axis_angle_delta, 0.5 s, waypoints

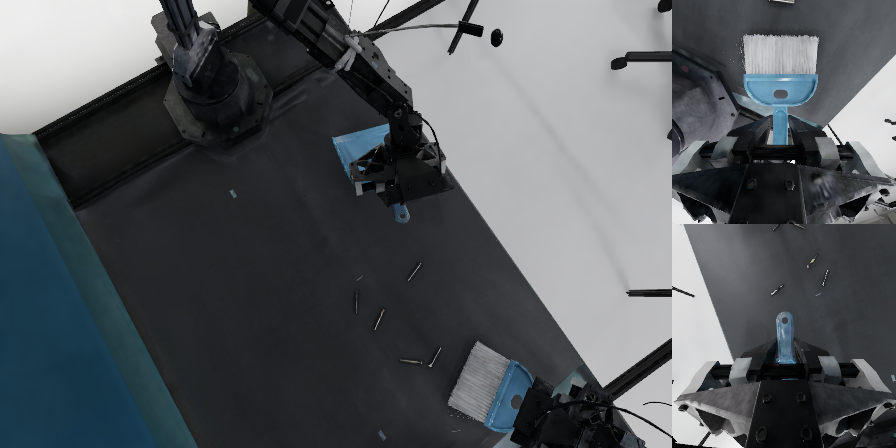R -170 -78 104, 15 46 -88, 95 -30 0, 22. L -177 357 97, 3 -5 -100, -87 -50 0, 24. Camera 11 9 792, -10 -15 -98, -85 53 0

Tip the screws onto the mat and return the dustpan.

right position: -5.4 -0.3 -0.4; rotation: -0.04 0.00 1.00 20.7; gripper: 0.0
left position: 0.0 0.0 0.0; rotation: -0.08 1.00 -0.05 0.1; gripper: 0.0
